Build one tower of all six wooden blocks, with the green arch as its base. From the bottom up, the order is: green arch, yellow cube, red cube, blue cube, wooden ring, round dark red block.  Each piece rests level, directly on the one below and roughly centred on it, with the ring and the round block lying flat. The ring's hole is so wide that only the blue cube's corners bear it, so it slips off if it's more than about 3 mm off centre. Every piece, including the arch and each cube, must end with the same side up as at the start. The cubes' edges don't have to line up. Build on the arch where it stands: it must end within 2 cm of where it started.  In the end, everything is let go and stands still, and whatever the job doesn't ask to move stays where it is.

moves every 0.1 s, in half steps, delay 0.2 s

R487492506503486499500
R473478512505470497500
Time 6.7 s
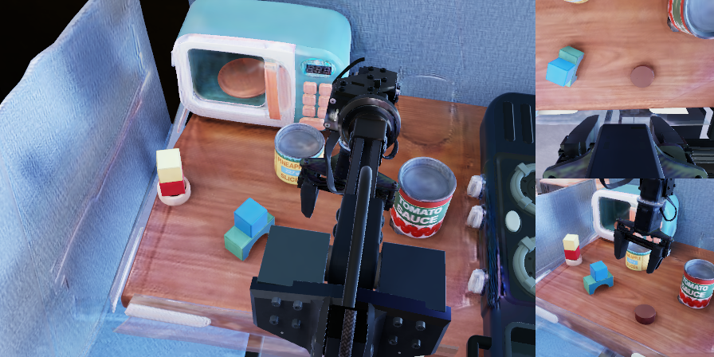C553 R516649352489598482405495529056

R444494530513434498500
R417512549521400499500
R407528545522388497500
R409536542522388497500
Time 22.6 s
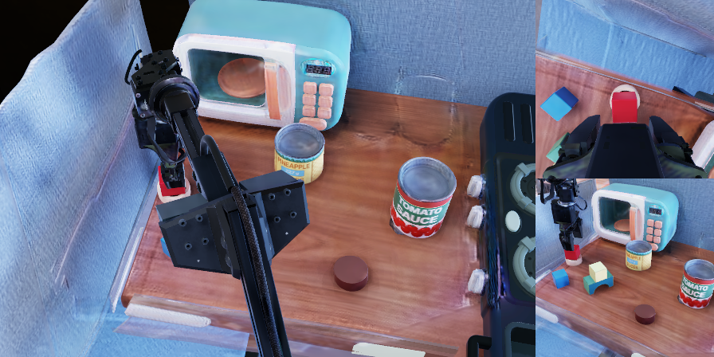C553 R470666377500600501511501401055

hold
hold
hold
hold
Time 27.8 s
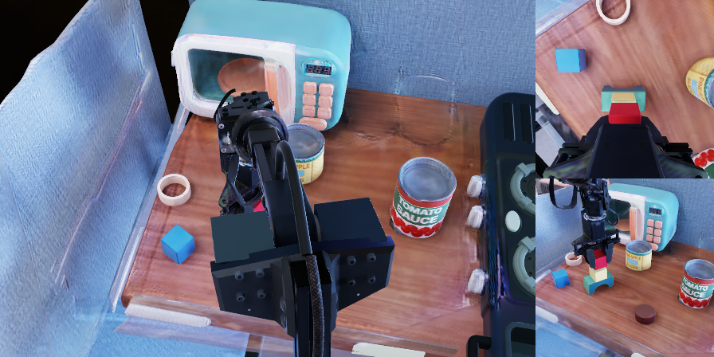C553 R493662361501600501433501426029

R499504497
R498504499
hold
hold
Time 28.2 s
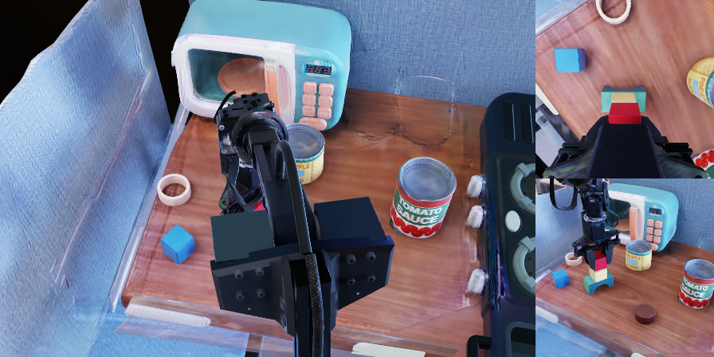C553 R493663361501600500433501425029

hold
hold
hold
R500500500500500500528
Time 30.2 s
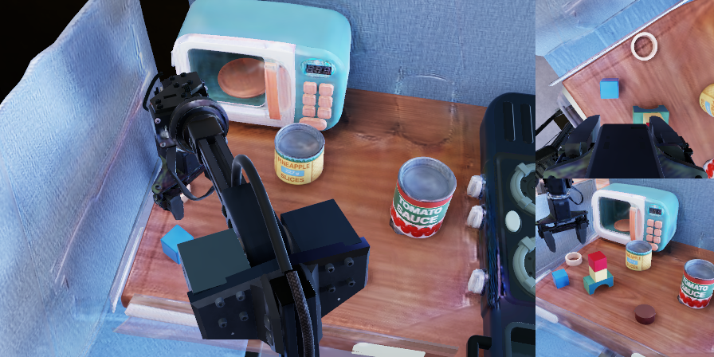C553 R474656359499600503431501427055

R492550493
R497532495
R497516497
R497506497
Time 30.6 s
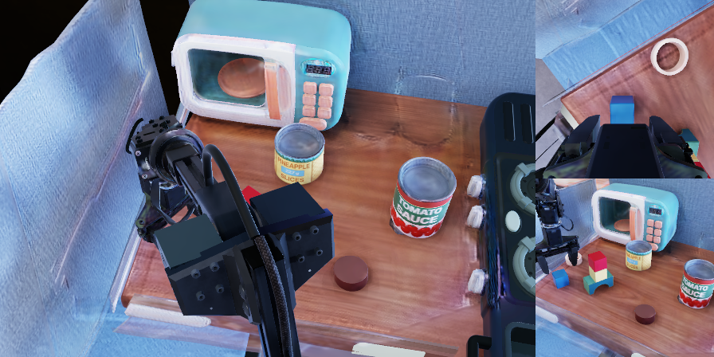C553 R470669358499600500432500427055

R497500497
R497500497
R496498499
R494500498
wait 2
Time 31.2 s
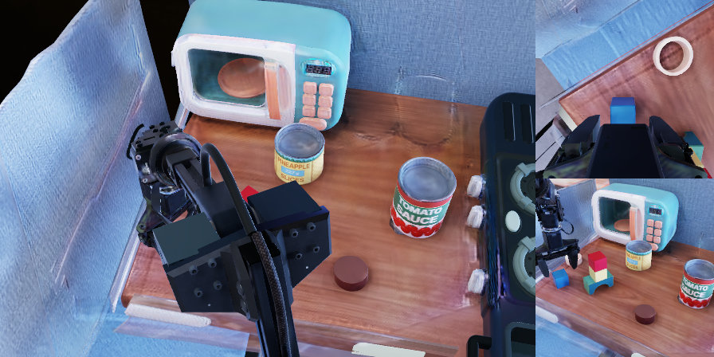C553 R470670357500600500432500427055

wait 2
R502516501501500496500
R504532501502498494500
R503536497499496496500
R503532497
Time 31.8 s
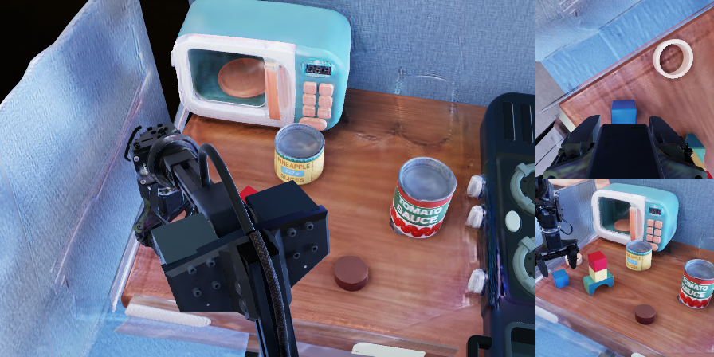C553 R469671358499600501431500428055

R503522499
R503518499
R503510499
R503504499
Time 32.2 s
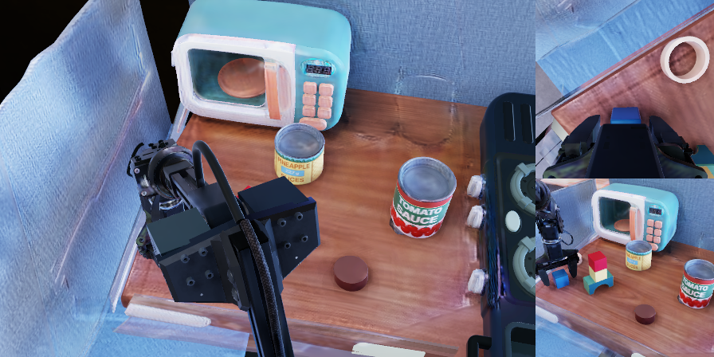C553 R469677357499600500431500427055

R504502501
hold
hold
hold
hold
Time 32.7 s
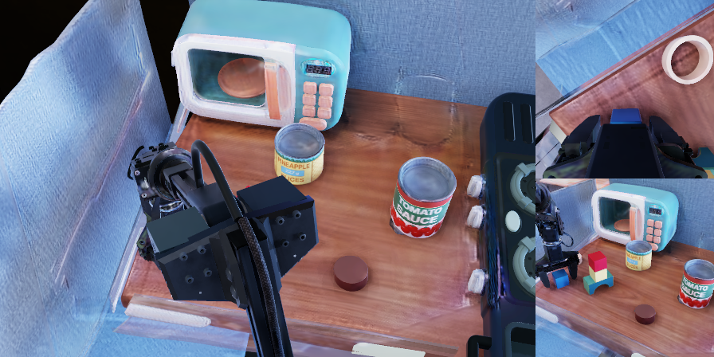C553 R469678357500600500431500427055

hold
R502500501500500500460
R500500500500500500460
R500500500500500500460
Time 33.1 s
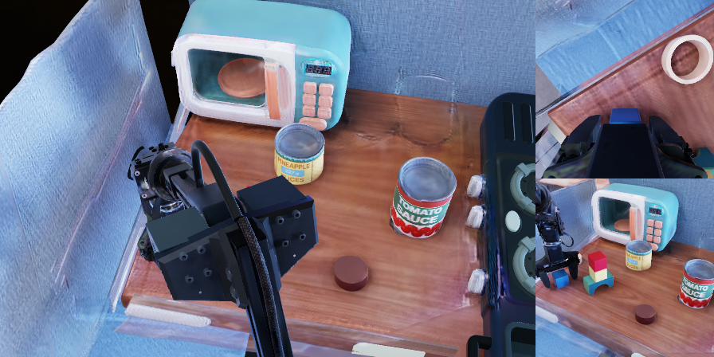C553 R469678357500600500432500427048

R500500500500500500471
R501500498500500500471
R500498500500500500471
R496472505502500501490
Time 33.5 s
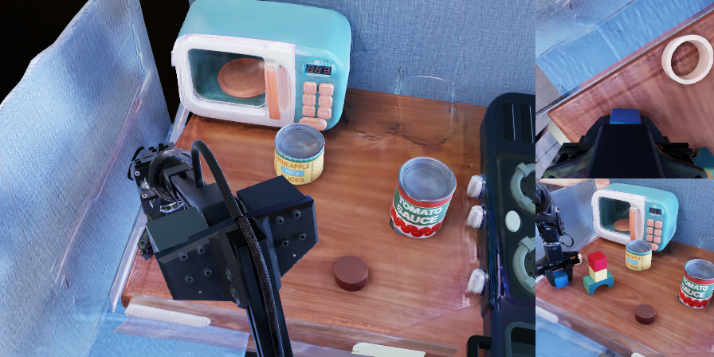C553 R469678357500600500432500427030

R494446511504500501490
R503410511
R515382507
R535366516506498502490
R556366516506496502490
R584406519
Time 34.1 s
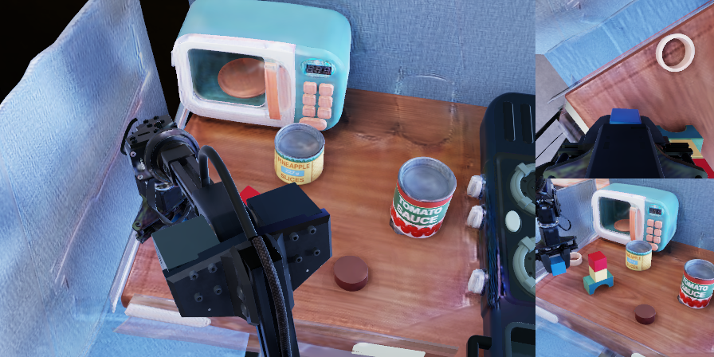C553 R470665356501600498433499426030

R602442523506502500490
R584494513499506502490
R561532505496508505490
R531532502497504503490
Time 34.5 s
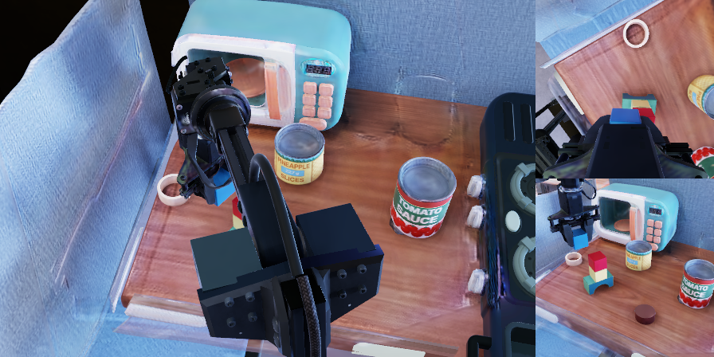C553 R485650360501600500435501424030

R513524500
R502510501
R501504498
hold
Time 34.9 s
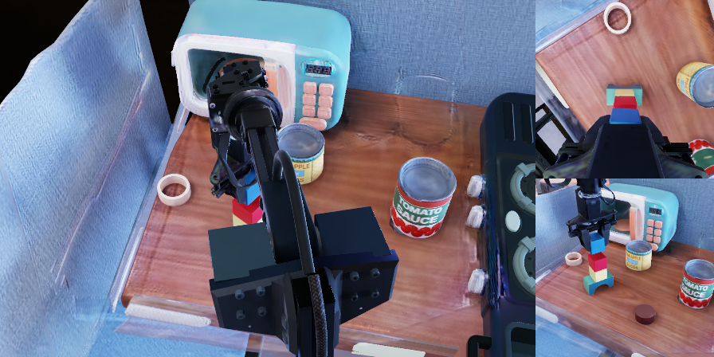C553 R491653361501600501434501425030

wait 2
R502508501
R506514502501500503490
R504514499
R503512497
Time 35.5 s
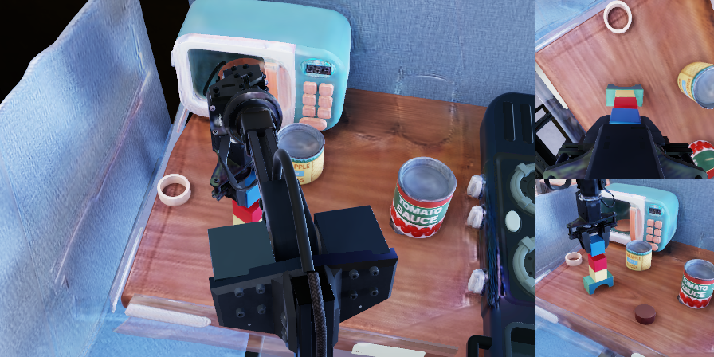C553 R491654361501600501435502424030

R500508500
R500508500
R500504500
hold
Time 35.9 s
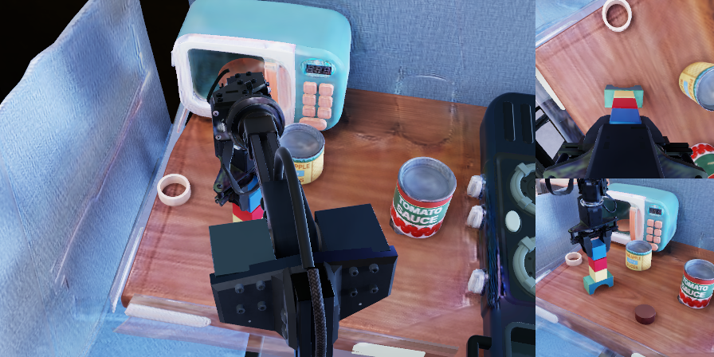C553 R492656361501600501435502424030

hold
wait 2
R500502500499502502527
R500502500499500502527
R500502500500500500522
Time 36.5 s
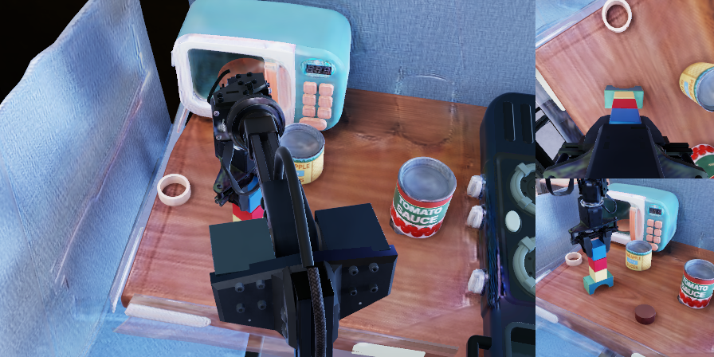C553 R492656361500600501434501424032

R503500499500500500505
hold
hold
hold
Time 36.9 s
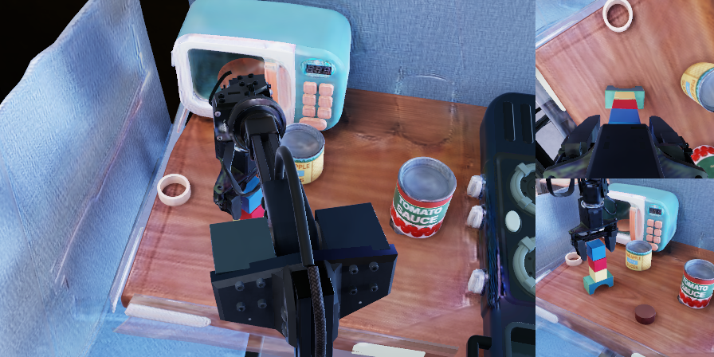C553 R492656361500600501435500424055

R499472504502500501500
R498442508504500501500
R489434509506496502500
R479436508504492501500
R451470526500480500500
R430510547498470499500
R413546560500456500500
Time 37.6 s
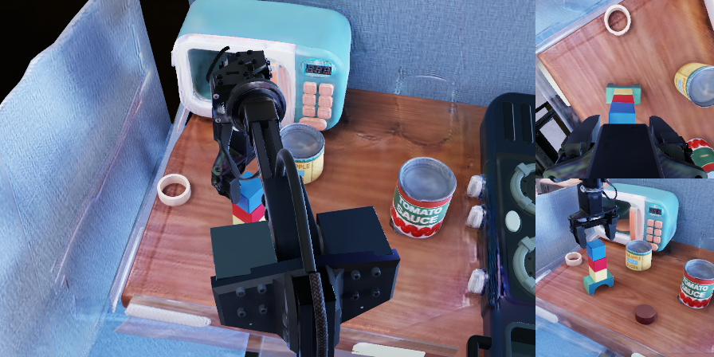C553 R490648363500600502436501423055

R411584561497446497500
R421590548499456497500
R433590531497466497500
R452576518498474499500
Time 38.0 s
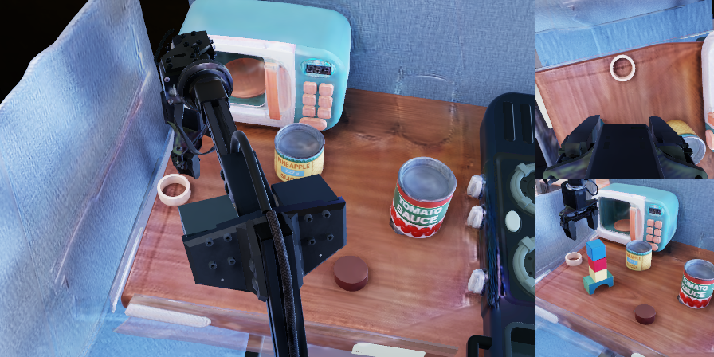C553 R476657374499600503462502408055

R465564510500482500500
R482546498496492499500
R492536491494496498500
R494518494
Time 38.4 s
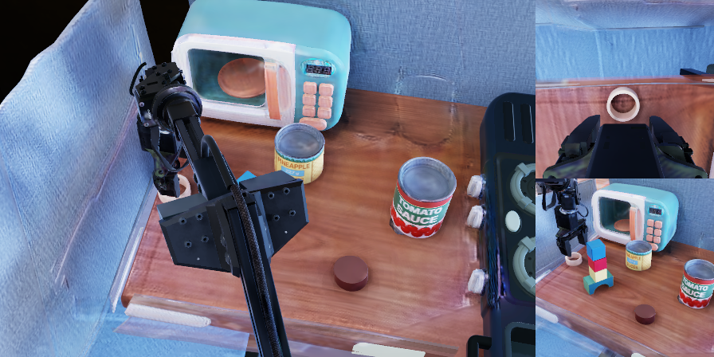C553 R469671377500600500477500403055

R494506498
R494500500
R494500498
R494498498
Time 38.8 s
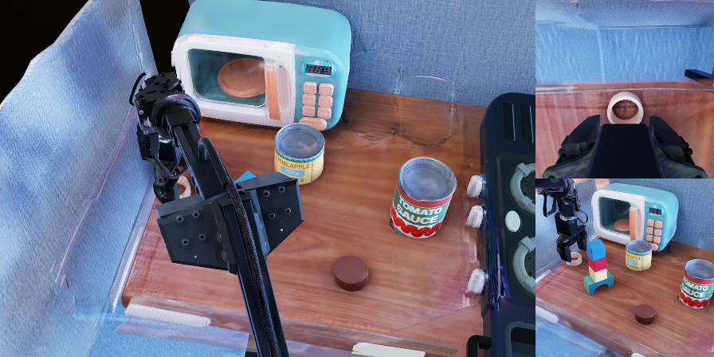C553 R469674377500600499477499403055

R494498500
R494498500
hold
hold
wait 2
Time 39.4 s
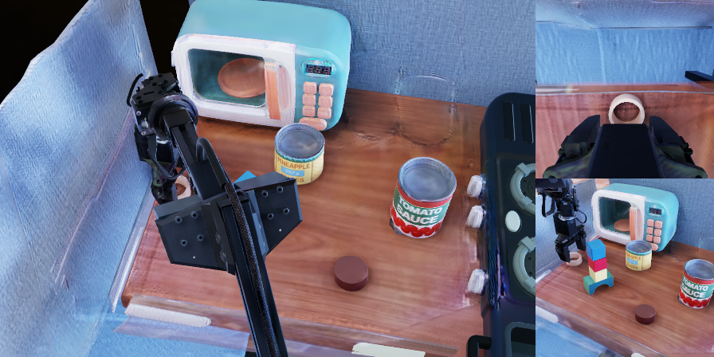C553 R468674377500600499478499402055

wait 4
R502514501501500496500
R501528498
R501528498
R502520501
R501512503
R502510501
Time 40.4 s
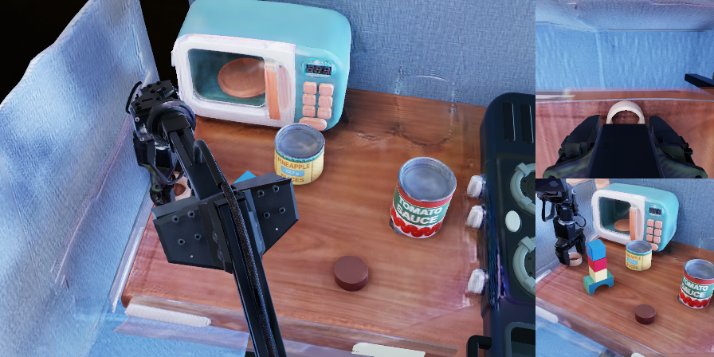C553 R467677377500600500479500402055

R502504501
hold
hold
hold
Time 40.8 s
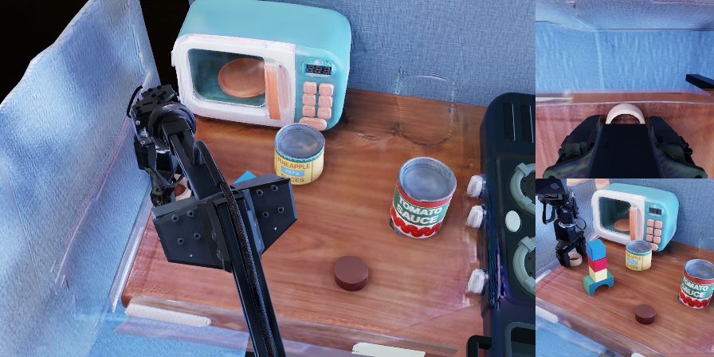C553 R467679377500600500479500402055

hold
R502500501503502499460
R502500501503502499460
R503502499501500498460
R500500500501500498460
R500500500500500500460
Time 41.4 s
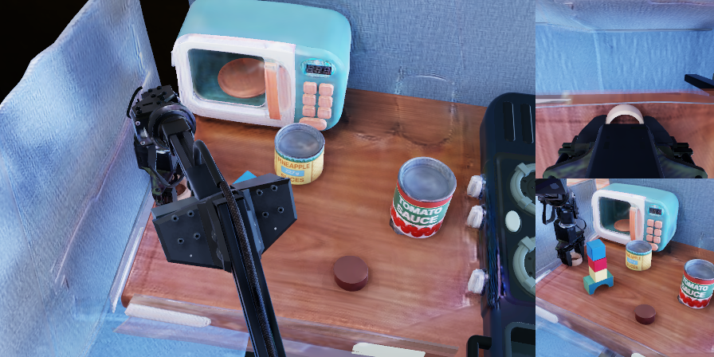C553 R467679378500600501478501402041

R500500500500500500460
R511480499498502499490
R520460498498506499490
R528438497500502500490
R532424492498496499490
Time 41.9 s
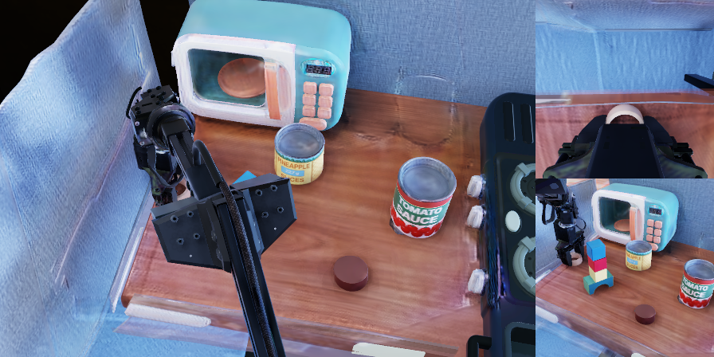C553 R467679378500600501478501402041

R542388488502506501490
R549368478502518501490
R563370462504526501490
R571382450504530501490
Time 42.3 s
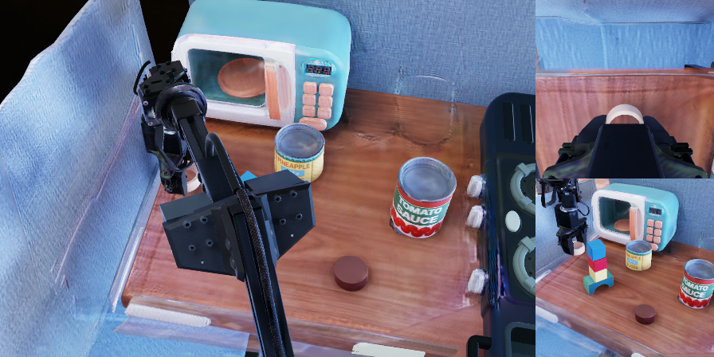C553 R473665374501600499476499403041

R575408445502528501490
R574430446504524501490
R555474461504516501490
R541508478506512502490
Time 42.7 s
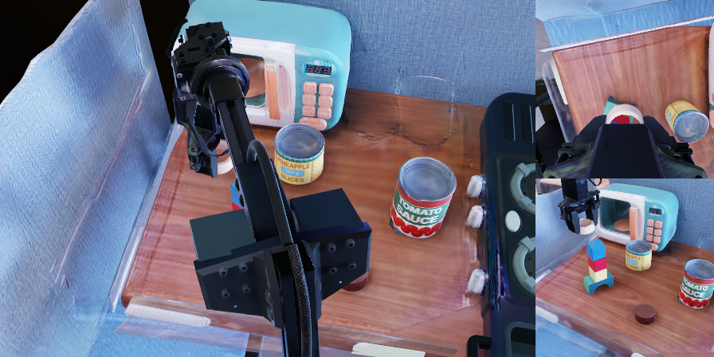C553 R485645365500600500460500408041

R523526488500508500490
R511526499
R503514503
R504504501
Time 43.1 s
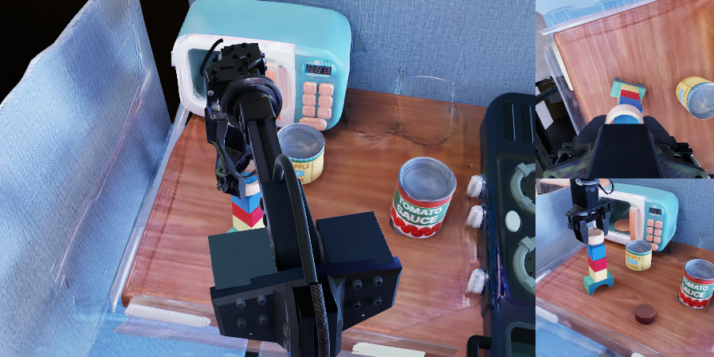C553 R491647360501600499454500411041

R504496501
R504496501
R503498503
R503498503
R503498503
R504498501
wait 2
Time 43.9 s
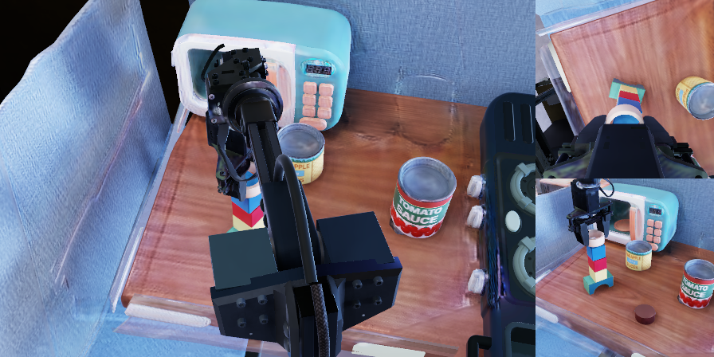C553 R491648360500600500453500412041

hold
R501504504
R502508507
R498506506501502503490
R494504504501502504490
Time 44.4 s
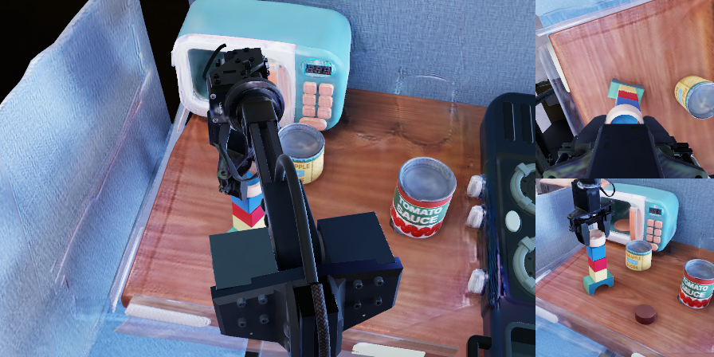C553 R492648360500600500453500412041

R496508499
R498512493495500503490
R499510496
R499512496496498501490
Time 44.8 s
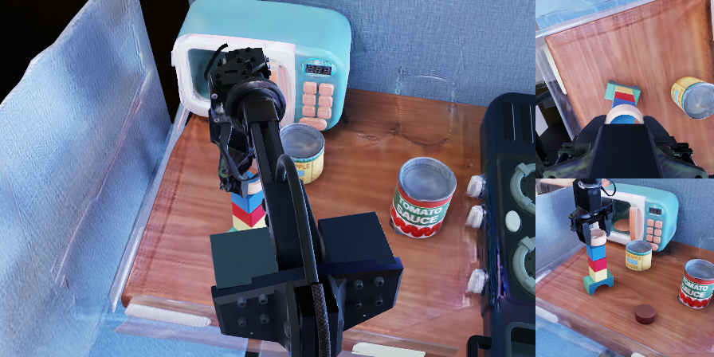C553 R492648361500600503452502412041

R499510496
R499508496
R499506497
R499506497
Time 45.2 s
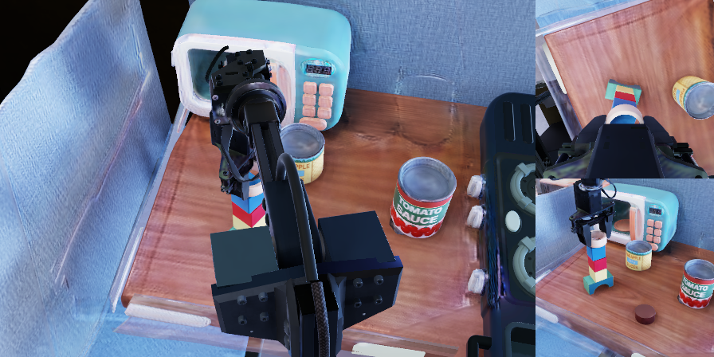C553 R492649361500600502452501412041

R499504497
R498504499
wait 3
R499486502502500501490
R501472504504500501490
R495476503504498501490
R488486498502496501490
R490502497
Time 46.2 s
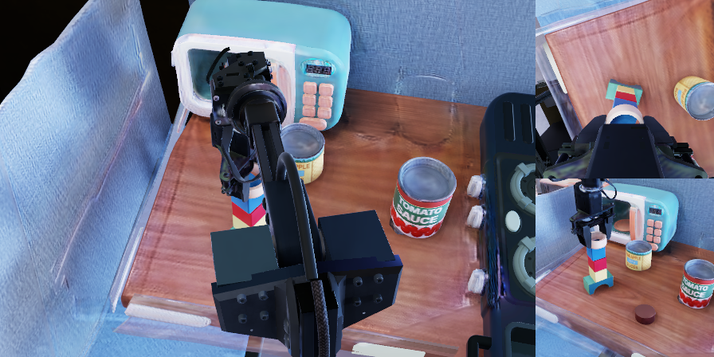C553 R492649361500600501453501412041

R496516494498498499490
R497514495
R496504499
R496502499
R496502499
R496502499
R496502499
R496500499
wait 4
R497486501
R501472504504500501490
R499476502
R497484501
R498504499498500499490
R499516496
R499512496
R501504498
hold
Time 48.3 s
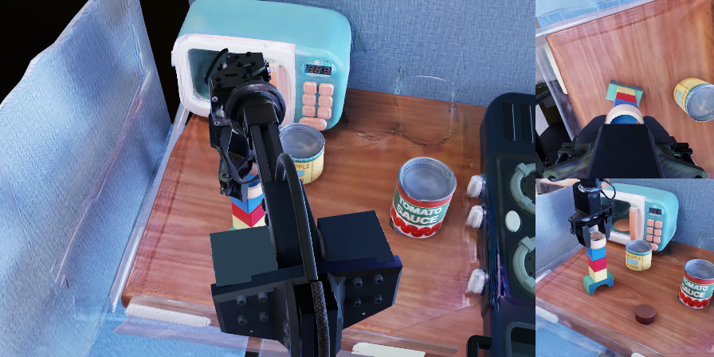C553 R492650361500600502453501412041

hold
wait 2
R500502500498500499516
R500500500498500499516
R500502500498500499513
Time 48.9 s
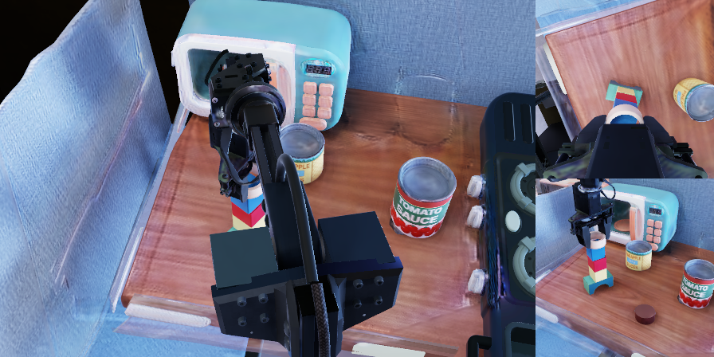C553 R492650361500600502453502412041

R501496503
R503496503
R504498501
hold
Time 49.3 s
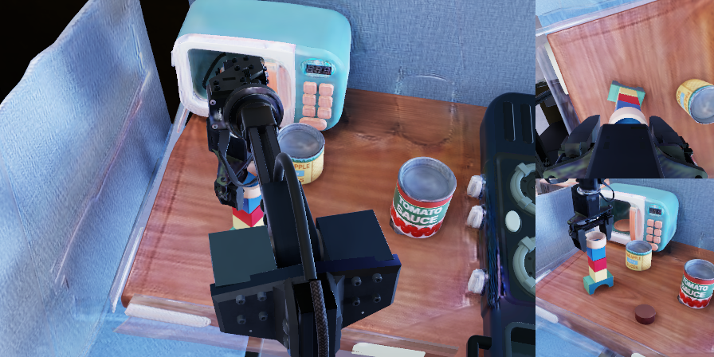C553 R491651360500600501454501411055

R501468503504500501500
R500440506508500502500
R518436497506502502500
R539438492504506501500
R572482473502510501500
R597528460503510499500
R609568451498514499500
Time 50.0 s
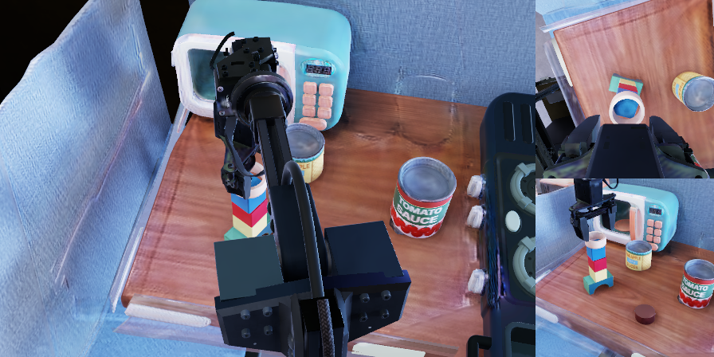C553 R495643359500600501454501411055

R610584454496518499500
R590588462498518499500
R569588470498514499500
R541578478497508501500
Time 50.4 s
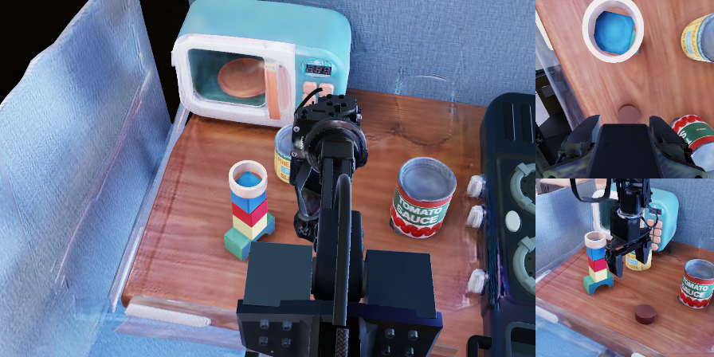C553 R514656351500600501447501415055

R524572485497506501500
R511550493
R504532495
R503514499
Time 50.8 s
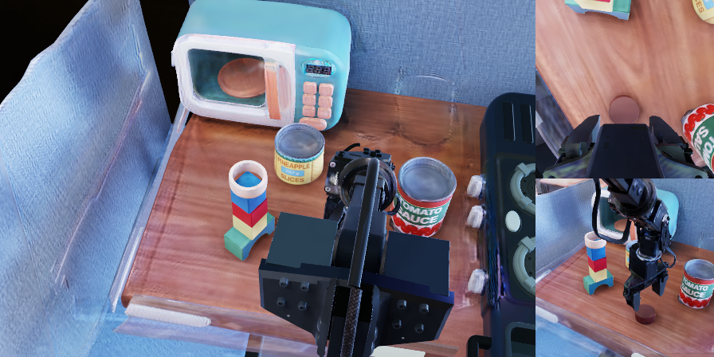C553 R522670348501600501443502418055

R503506499
R503504499
R503502499
hold
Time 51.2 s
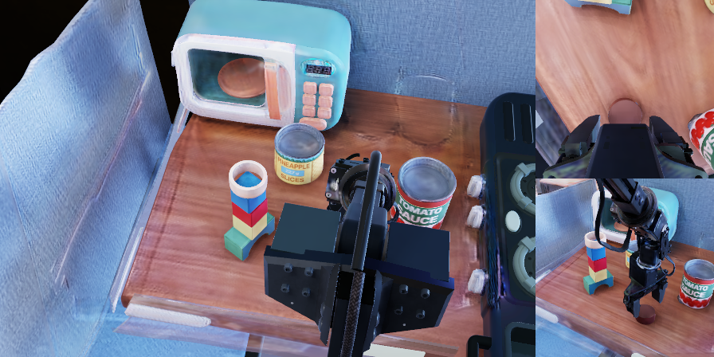C553 R522673348501600501443501418055

hold
hold
hold
hold
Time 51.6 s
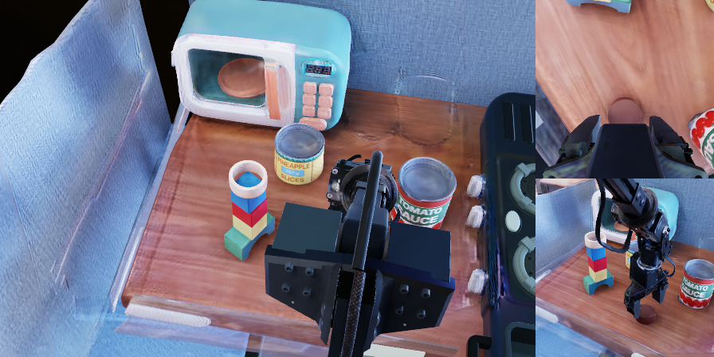C553 R522673348501600501443501418055

R503512499500502500500
R503524499
R501528496
R501524496
R501518498
R500512500
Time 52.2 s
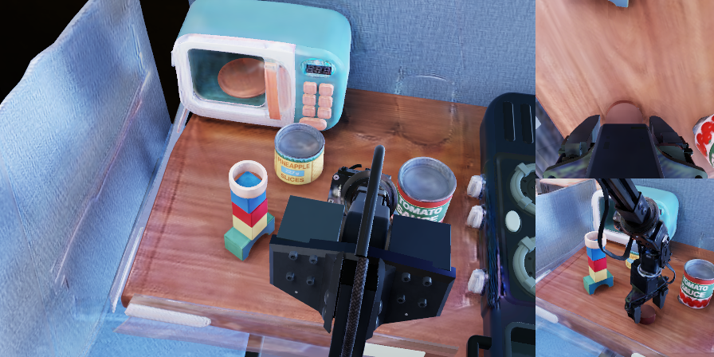C553 R523677348501600501442502418055

R498506499
hold
hold
hold
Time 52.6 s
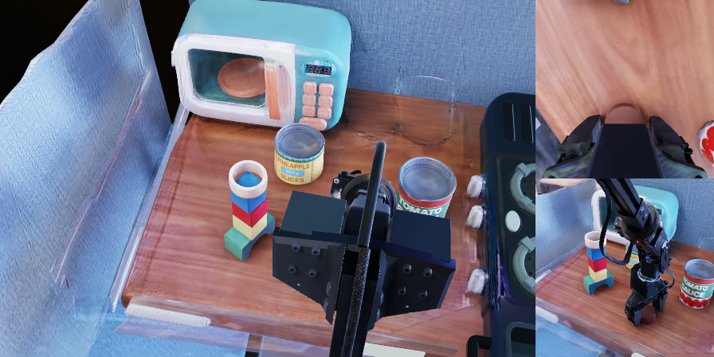C553 R523679348501600501442501418055

R500500500500502500460
R500502500500502500460
R500500500500500500460
R500500500500500500461
R500500500500502500461
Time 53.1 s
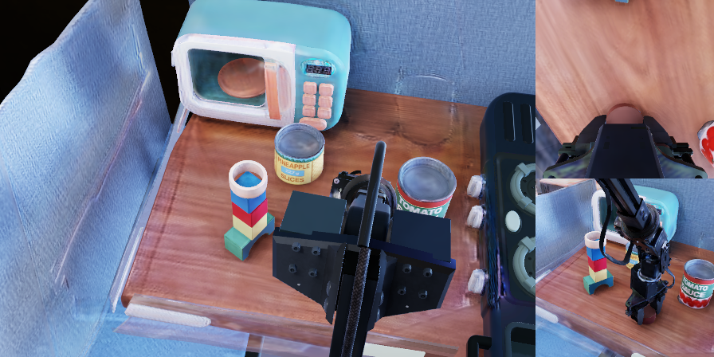C553 R523679348501600501442501418040

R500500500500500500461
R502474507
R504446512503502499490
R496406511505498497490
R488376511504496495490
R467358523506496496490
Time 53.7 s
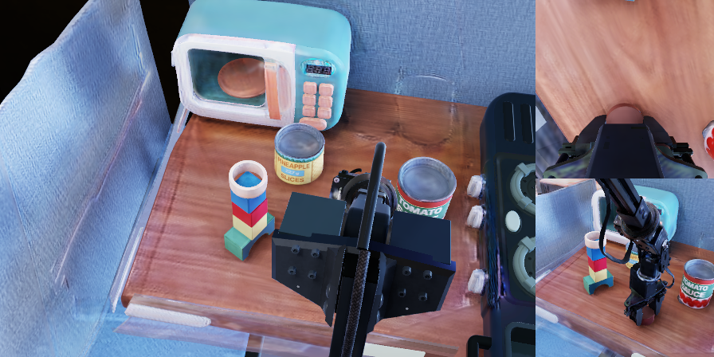C553 R522676346499600497442498419040

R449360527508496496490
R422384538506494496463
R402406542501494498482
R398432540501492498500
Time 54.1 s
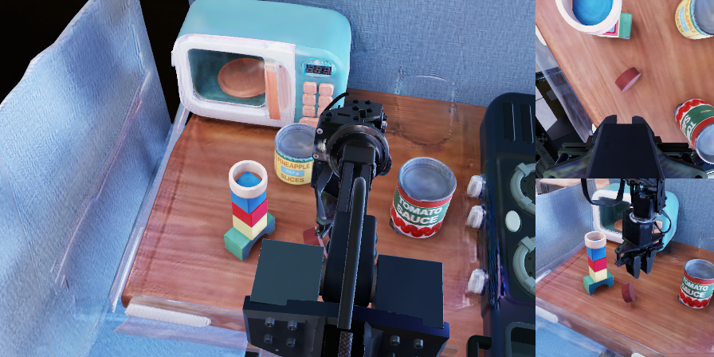C553 R515652351499600499440499420009

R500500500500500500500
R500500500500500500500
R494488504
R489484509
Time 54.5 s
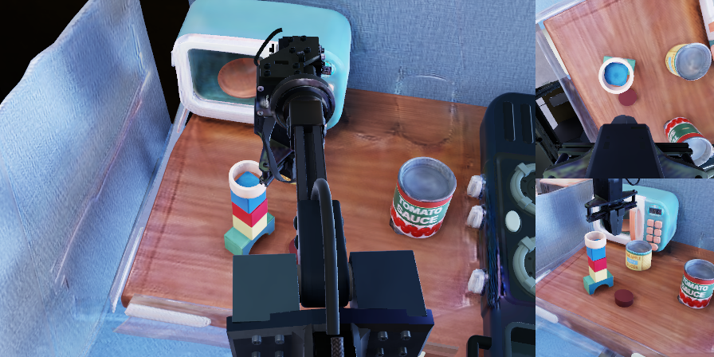C553 R504641356499600501441500419000

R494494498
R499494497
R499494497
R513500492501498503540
